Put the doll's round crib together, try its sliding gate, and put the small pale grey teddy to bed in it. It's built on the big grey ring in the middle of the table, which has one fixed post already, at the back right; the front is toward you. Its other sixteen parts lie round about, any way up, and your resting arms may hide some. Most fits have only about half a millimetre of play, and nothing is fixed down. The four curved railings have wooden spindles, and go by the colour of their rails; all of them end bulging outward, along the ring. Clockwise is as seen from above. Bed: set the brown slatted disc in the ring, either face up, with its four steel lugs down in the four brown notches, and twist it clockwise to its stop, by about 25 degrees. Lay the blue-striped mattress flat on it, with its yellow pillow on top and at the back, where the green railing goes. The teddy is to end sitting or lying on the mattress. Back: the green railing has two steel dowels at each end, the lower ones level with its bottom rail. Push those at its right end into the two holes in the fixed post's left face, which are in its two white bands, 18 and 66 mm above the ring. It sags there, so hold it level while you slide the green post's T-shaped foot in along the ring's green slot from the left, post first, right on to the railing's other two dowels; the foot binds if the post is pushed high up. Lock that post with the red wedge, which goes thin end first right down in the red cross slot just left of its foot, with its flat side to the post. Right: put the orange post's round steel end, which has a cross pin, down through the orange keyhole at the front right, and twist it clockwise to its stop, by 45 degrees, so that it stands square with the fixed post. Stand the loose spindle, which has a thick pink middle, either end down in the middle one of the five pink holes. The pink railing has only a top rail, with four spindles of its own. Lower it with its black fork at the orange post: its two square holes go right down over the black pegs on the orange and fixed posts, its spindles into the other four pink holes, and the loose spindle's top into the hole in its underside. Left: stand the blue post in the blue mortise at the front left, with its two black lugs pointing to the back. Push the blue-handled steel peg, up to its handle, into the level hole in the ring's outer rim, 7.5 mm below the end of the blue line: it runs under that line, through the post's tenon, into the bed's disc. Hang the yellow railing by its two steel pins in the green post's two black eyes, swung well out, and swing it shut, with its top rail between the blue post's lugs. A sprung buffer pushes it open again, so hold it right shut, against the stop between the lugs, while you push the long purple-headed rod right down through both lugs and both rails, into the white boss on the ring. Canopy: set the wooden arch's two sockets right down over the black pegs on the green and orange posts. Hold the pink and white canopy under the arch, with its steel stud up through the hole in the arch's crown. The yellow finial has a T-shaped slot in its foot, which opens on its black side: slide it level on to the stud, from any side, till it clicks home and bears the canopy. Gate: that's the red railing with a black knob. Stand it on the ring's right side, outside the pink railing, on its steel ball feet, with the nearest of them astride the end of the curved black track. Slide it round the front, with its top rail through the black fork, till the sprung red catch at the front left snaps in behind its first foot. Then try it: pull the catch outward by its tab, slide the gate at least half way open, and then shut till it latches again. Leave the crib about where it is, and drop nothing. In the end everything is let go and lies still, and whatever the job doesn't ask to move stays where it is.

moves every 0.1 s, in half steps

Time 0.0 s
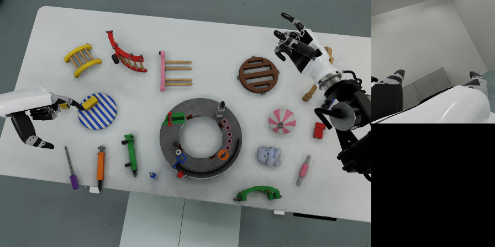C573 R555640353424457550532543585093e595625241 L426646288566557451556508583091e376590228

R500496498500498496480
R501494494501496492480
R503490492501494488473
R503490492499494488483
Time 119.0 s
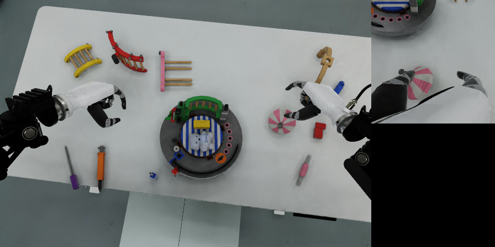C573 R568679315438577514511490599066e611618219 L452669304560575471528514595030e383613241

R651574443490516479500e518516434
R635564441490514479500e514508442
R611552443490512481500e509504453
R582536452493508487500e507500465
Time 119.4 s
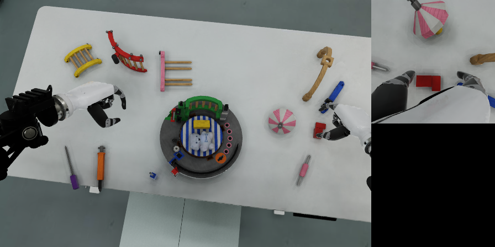C573 R592691305450585514518494598066e614620209 L452669304560575471528514595030e383613241

R551520469495504492500e504498478
R525508488e501498492
R508500497
R504498500
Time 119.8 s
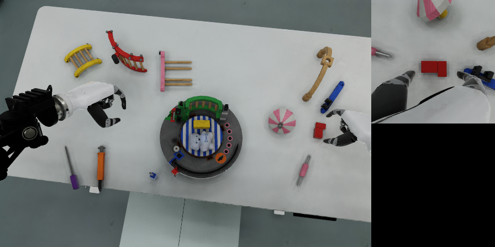C573 R596693302452587513519495598066e614620207 L452669304560575471528514595030e383613241

R504498500
hold
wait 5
R494510501
R490520503
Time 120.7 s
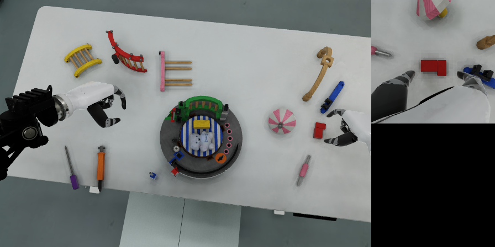C573 R596693302452587514519495598066e614620207 L452669304560575471528514595030e383613241

R486524501
R490518499
R492514501
R494516501
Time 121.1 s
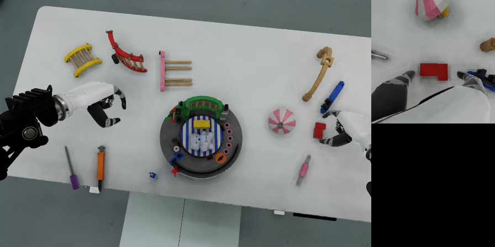C573 R594696303452587514519495598066e614622208 L452669304560575471528514595030e383613241

R492518501
R492514501
R494510501
R496510500
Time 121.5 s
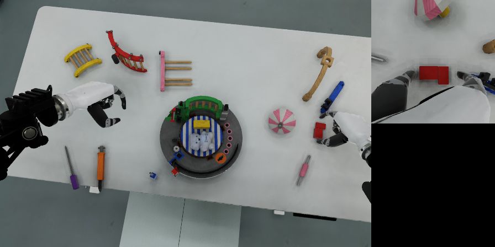C573 R593698303452587513519495598066e613623208 L452669304560575471528514595030e383613241

R496508500500500500481
R498506498500500500481
R498504498500500500490
R498504498
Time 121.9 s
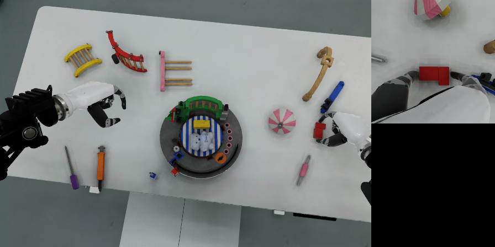C573 R593698303452587514519495598051e613624208 L452669304560575471528514595030e383613241

hold
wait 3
R500502500
R500502500500500500460
R500502500500500500460
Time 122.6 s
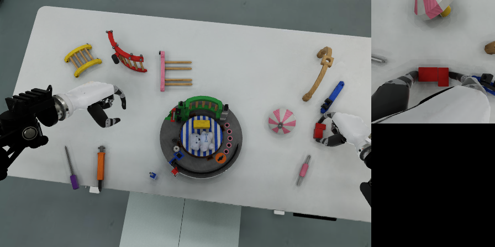C573 R593699303452587513519495598045e613624209 L452669304560575471528514595030e383613241

R500502500500500500460
R500502500500500500460
R500500500498500500460
hold
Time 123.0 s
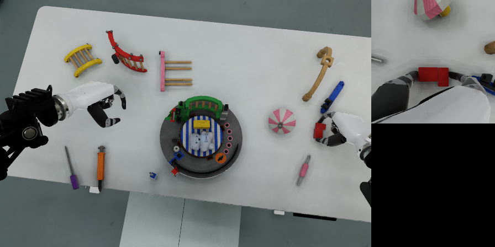C573 R593699303452587513519495598045e613624209 L452669304560575471528514595030e383613241

hold
hold
hold
R500478500
R500456500
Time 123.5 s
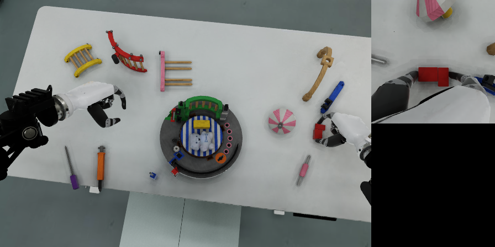C573 R592697302452587512519497598045e613623208 L452669304560575471528514595030e383613241

R504438504
R507434505
R504458504
R505480506
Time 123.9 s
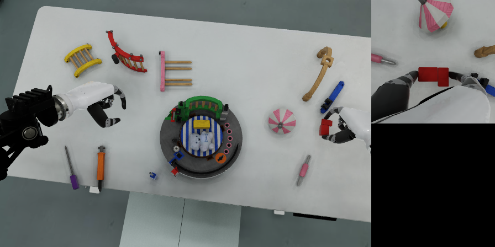C573 R593689303452587512519496598045e615618207 L452669304560575471528514595030e383613241

R502494502
R502494502
R502496502
R502496502
R500496502
R500496502
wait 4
R490494497502502504490e502496496
R461478490502502518490e505488487
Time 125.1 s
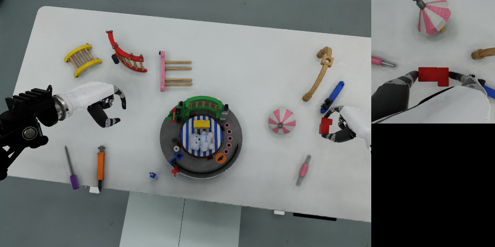C573 R591686303449585514520496598045e615617206 L452669304560575471528514595030e383613241

R429462473501502532490e506478479
R410448465500502542490e507472471
R410446459498502542490e507468471
R424452461495502535490e506472475
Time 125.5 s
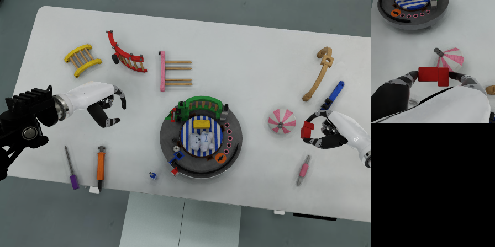C573 R574675296427567515522502597045e616612201 L452669304560575471528514595030e383613241

R451470471496500522490e502480484
R483490486499500508490e501490492
R497500494
R500504496
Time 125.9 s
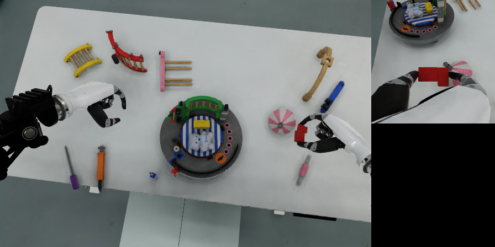C573 R569672294423562515522504597045e617610200 L452669304560575471528514595030e383613241

R500504498
R502504498
R502504498
R500504498
hold
R496500498498500502490e500500500
R488498499499502506490e500502502
R476494500497502514490e500506504
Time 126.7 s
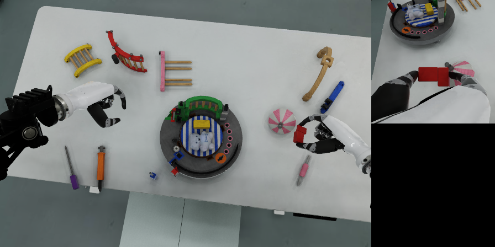C573 R568672294421560515523506597045e617610200 L452669304560575471528514595030e383613241

R460488500496504522490e499508506
R448484501497504528490e499512506
R440480500495506533490e499514508
R434476500494506537490e497516510
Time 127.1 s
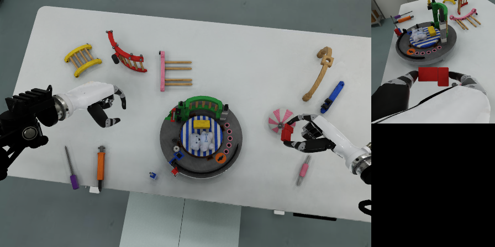C573 R559669294411543517526515595045e616612201 L452669304560575471528514595030e383613241

R430474499492508541490e497518510
R428468501490510545490e497520512
R428466499487510550490e495520513
R430466499483512552490e495522515
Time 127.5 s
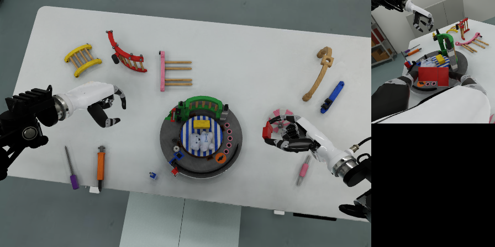C573 R548663294404517522526530592045e616615203 L452669304560575471528514595030e383613241

R434466500481512550490e493522515
R438466500479512550490e493524515
R442468500475514551490e493524515
R443472498473514551490e491524515
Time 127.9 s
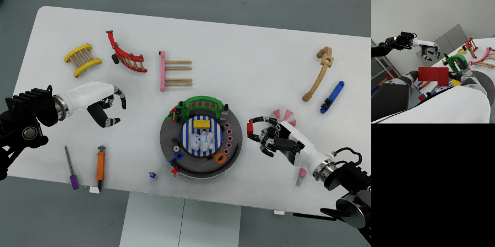C573 R536657294408483534519557580045e614620206 L452669304560575471528514595030e383613241

R447478495471514549490e491524515
R451484495466514547490e492522517
R453490493464512544490e490522517
R453494491464510540490e489522515
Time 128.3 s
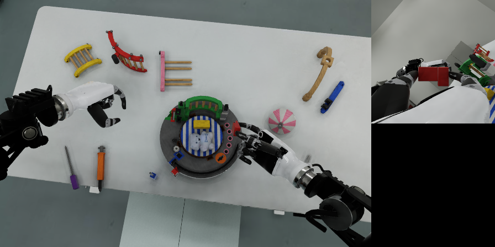C573 R528656294421465551504579561045e613624209 L452669304560575471528514595030e383613241

R454498486464510538490e489522515
R454502484463508536490e489520515
R456506480463506532490e489520513
R458506478465504530490e489518513
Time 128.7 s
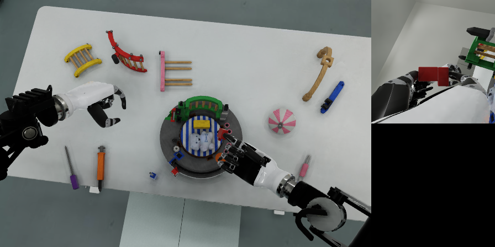C573 R520658290434463566486592537045e611628211 L452669304560575471528514595030e383613241

R459508476468502525490e491516511
R463508475470500521490e491514511
R466506477474500519490e491512509
R470506479477500516490e493512509
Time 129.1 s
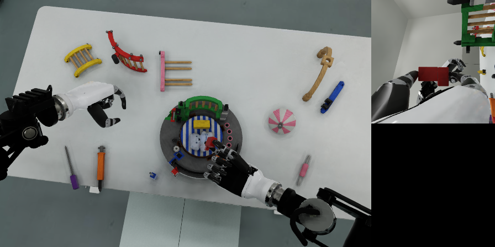C573 R514661286440469574472595517045e609631213 L452669304560575471528514595031e383613241

R474504482481500512490e493510507
R481502486487500507490e495506507
R487498491492498505490e496504504
R494498497e498502502
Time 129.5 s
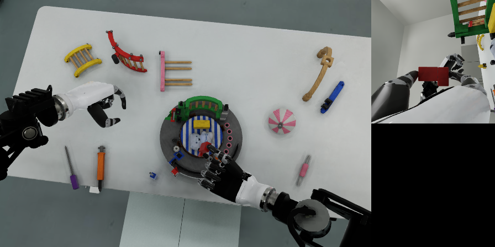C573 R511662283441473576468594509045e608632214 L452669304560575471528514595031e383613241

R498496500
hold
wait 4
L522488498502504496500e503496506
L571460491507508485500e510484521
